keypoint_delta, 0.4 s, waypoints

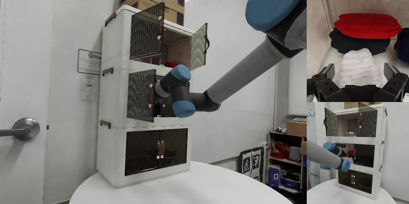R -53 13 884, -55 45 70, 79 0 62, 85. Camera 389, 0 0 100, 100 -5 0

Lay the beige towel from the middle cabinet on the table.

R473526535498504495505504500
